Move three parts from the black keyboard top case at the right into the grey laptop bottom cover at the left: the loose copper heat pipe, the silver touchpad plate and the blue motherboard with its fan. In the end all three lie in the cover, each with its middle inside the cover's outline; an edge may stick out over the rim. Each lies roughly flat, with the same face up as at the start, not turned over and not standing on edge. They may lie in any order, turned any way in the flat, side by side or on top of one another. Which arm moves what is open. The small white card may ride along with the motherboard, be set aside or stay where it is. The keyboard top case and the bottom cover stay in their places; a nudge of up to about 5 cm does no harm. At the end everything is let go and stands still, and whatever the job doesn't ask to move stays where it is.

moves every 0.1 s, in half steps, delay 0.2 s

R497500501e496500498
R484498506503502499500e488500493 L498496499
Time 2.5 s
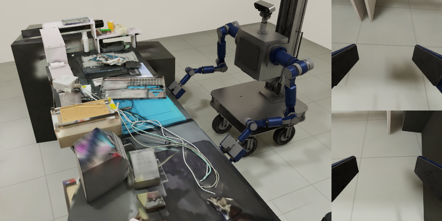C533 R496837805434569471462503593086e613785857 L575838627434569470458499591087e694785675 E500517

R470496509503504499500e474500484 L498496499
R457492510503508497500e464498478
R447490512504510495500e450496470
R438480512502510494500e440492463
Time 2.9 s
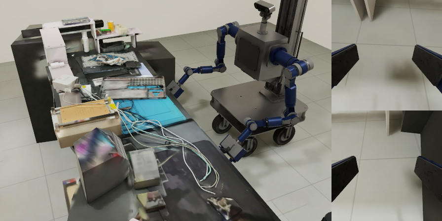C533 R492836805434570473464502593086e609785855 L575838627434569471458498591087e694785675 E500517

R434476513504512491500e432486455
R426468509504514491500e422478449
R426458505500514489500e416468446
R430448500499516487500e412458442
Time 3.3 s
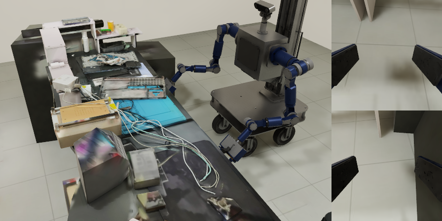C533 R479832807437575481473501596086e596782846 L575838627434569471458498591087e694785675 E500517

R436438492498516484500e409446439
R444426484497514481500e407432438
R454414476495514481500e411420440
R464404467494512480500e417408440
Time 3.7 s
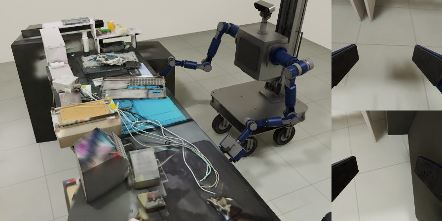C533 R465821807445582488484504599086e577771833 L575838627434569471458498591087e694785675 E500517

R478392460494508478500e422396442
R493378451492506477500e430384446
R508368447492504477500e442376449
R521358446494502478500e452368455
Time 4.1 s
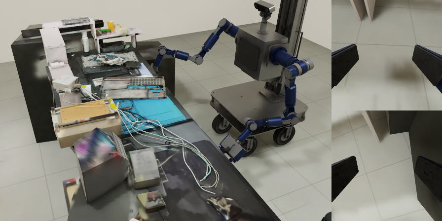C533 R460799799459590488494510599086e559750820 L575838627434569471458498591087e694785675 E500517

R535350445496500479500e465362461
R548344449496498479500e478360466
R563342455498494480500e490362474
R573342462501492483500e502366479
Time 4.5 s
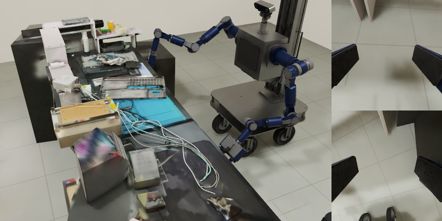C533 R467768788476596486498514599086e550722811 L575838627434569471458498591087e694785675 E500517

R581346470505494485500e513372484
R586350478506494487500e522378490
R590360489507492490500e531388494
R589372495508492491500e537398496
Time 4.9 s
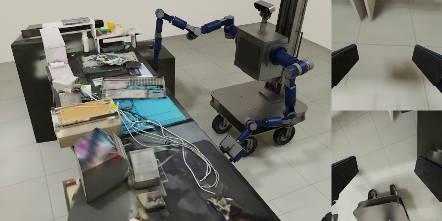C533 R487730780491599488495512599086e552690806 L575838627434569471458498591087e694785675 E500517

R586384502508494492500e539408501
R580398506509494495500e539424501
R573414508508496497500e536436502
R563430510507496499500e534450502
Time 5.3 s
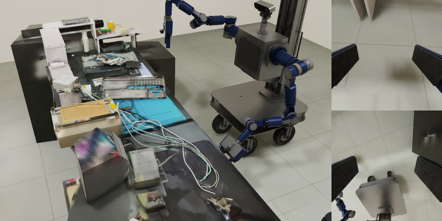C533 R504707780498600494491506599086e559672806 L575838627434569471458498591087e694785675 E500517

R549448508507498499500e526460505
R534464506e518468508
R518480503503498499500e512484503
R503494499e501490507
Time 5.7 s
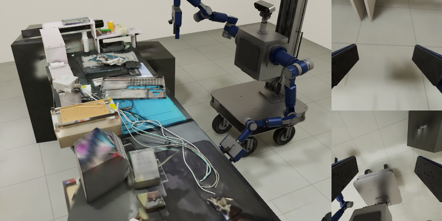C533 R517693782499600499490501600086e566661806 L575838627434569471458498591087e694785675 E500517

hold
R496504500e500508491
R498504499e500510489
R498502499
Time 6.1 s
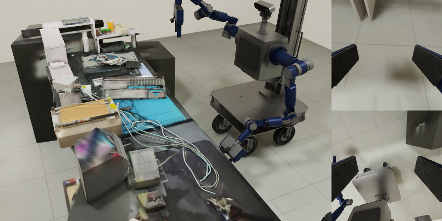C533 R519691783500600501490499600086e567658807 L575838627434569471458498591087e694785675 E500517

R496502498
R496502498
R496502498
R496504498
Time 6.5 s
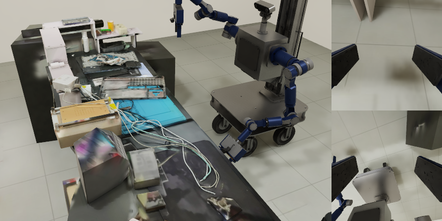C533 R520691783500600501490499599086e567659807 L575838627434569471458498591087e694785675 E500517

R496504498
R496502498
R496502500
R496504498e499508493
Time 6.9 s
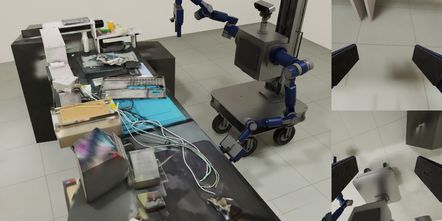C533 R520691783500600501490499600086e567658807 L575838627434569471458498591087e694785675 E500517

R496504498e499508493
R496502498
R496502498
R491494496e501466538
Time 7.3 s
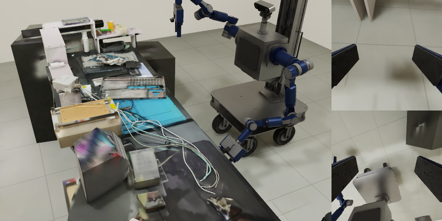C533 R519691783500600501490499600086e567658808 L575838627434569471458498591087e694785675 E500517

R486482492e499448539
R486474492
R484476491 L500496500
R485476489 L500496500
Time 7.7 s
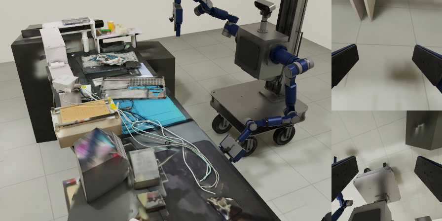C533 R518688782500600501490499600086e566652812 L575838627434569471458498591087e694782676 E500517

R485476489 L500494500
R486478492 L498494499
R486478492
R485476489 L500496500
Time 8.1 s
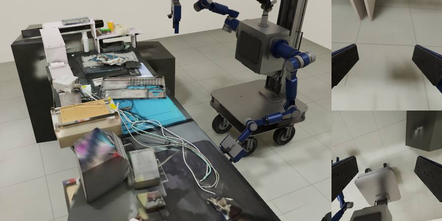C533 R515683781500600501490499600086e565644811 L575838627434569471458498591087e692772677 E500517

R485476489 L500494500
R485476489 L499494502
R485476489 L497494501
R490488493 L498494499
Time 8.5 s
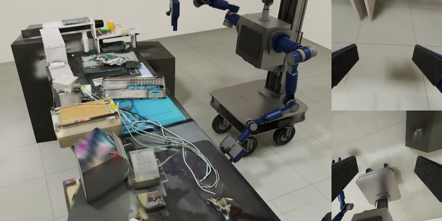C533 R513678779500600501490499600086e564637810 L575838627434569471458498591087e689763679 E500517

R496498498 L498494499
R498502499
R497502497
R497502497
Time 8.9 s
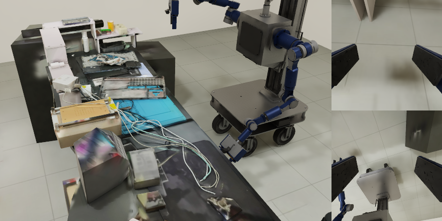C533 R511676778500600501490499599086e563633810 L575838627434569471458498591087e687758680 E500517

hold
hold
R496502498
R496502498
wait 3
B505501505
B510501510
B514502514
B517503516
B518504517
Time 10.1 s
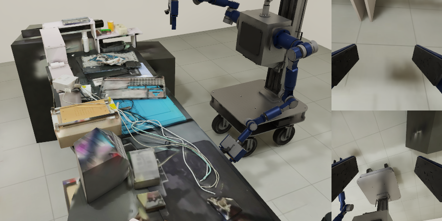C533 R510676775500600501489499599086e561633808 L575838626434569470457498590087e687758679 E500517

B518504517
B519504517
B519504516
B519504516
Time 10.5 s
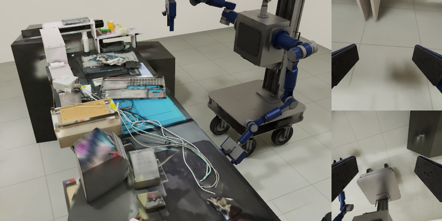C533 R506676768500600501486499599086e556633803 L576838621435569468454498589087e686758678 E500517

B518504517
B518504517
B518504517
B518504517
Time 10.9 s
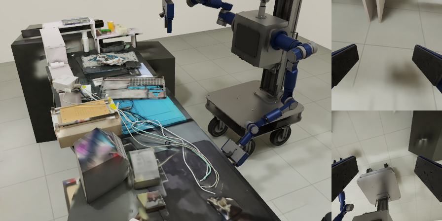C533 R502676760500600501482499598086e551633796 L577838615436569466452498587087e685758675 E500517

B518504517
B518504516
B518504516
B518504516
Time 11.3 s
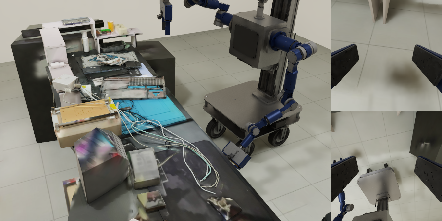C533 R499676752500600501479499598086e546633790 L578838609437569464449498586087e684758673 E500517

B519503517
B519503517
B519503517
B518504517
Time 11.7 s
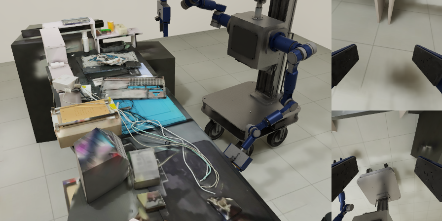C533 R495676742500600501475499597086e541633782 L580838603439569461445498584087e683758671 E500517

B518504517
B518504517
B518504516
B519504516
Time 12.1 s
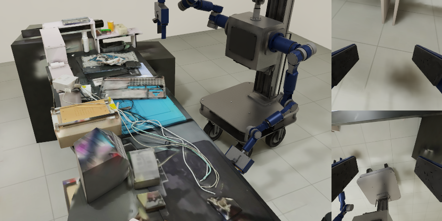C533 R492676735500600501473499596086e537633776 L582838598440569460443498582087e683758669 E500517

B519504516
B519504517
B518504517
B518503517
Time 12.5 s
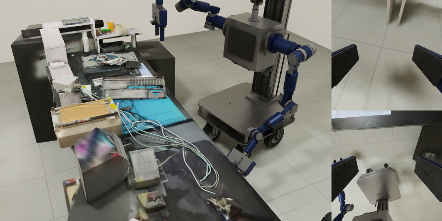C533 R489676726500600501469499595086e533633769 L583838592441569458440498580087e682758667 E500517

B518503517
B518503517
B519504516
B519504516
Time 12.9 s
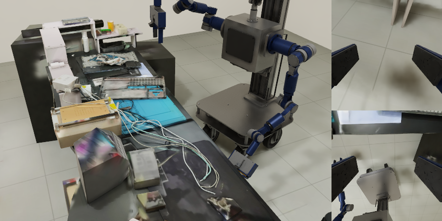C533 R487676716500600501466499594086e529633761 L586838586443569455437498578087e681758665 E500517

B519504516
B518504517
B518504517
B518504517
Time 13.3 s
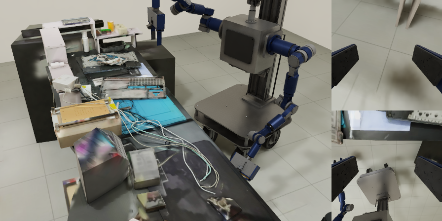C533 R485676708500600501463499593086e526633754 L587838581444569454435498576087e681758663 E500517

B518503517
B519503517
B519503516
B519504516
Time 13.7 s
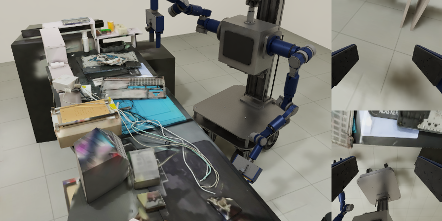C533 R483676700500600501460499592086e522633747 L590838576446569452432498574087e680758660 E500517

B518504516
B518504517
B518504517
B518503517
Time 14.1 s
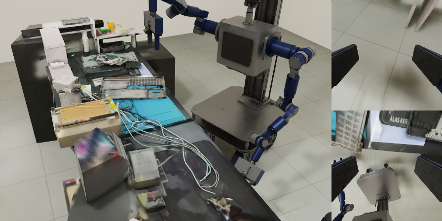C533 R481676690500600501456499590086e519633738 L593838570448569450430498571087e680758658 E500517

B519503517
B519503517
B519504517
B519504516
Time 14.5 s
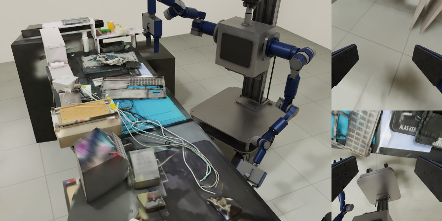C533 R480676682500600501454499589086e516633731 L595838566449569448427498569087e680758656 E500517

B518504516
B518504516
B518503517
B518503517
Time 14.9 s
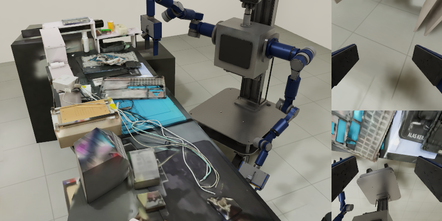C533 R479676673500600501451499587086e513633723 L598838561451569447425498566087e680758654 E500517

B519503517
B519504517
B519504516
B519504516
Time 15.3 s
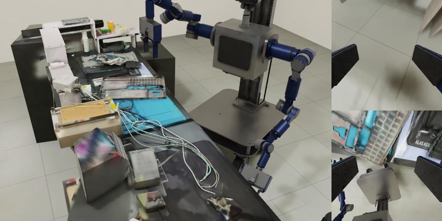C533 R479676664500600501448499585086e511633716 L601838556453569445423498564087e679758652 E500517

B518503517
B518503517
B518503517
B518504517
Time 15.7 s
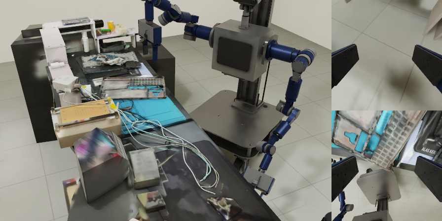C533 R478676655500600501445499583086e509633707 L604838551455569443421498561087e679758649 E500517

B519504516
B519504516
B519503516
B519503517
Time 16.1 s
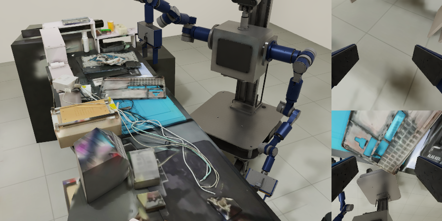C533 R478676645499600501442499581086e507633699 L608838546457569442419498558087e679758647 E500517

B518503517
B518503517
B518503517
B519503516
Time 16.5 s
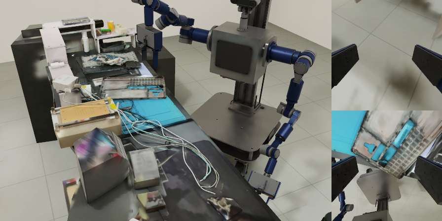C533 R478676636499600501439499580086e505633691 L611838542459569440417498556087e679758645 E500517

B519504517
B519504517
B519504517
B518503517
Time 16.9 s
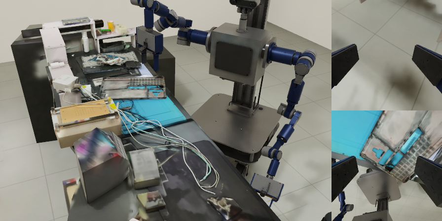C533 R479676627499600501437499577086e504633683 L615838537461569439415498553087e680758643 E500517

B518503516
B518503516
B514502512
B509502507
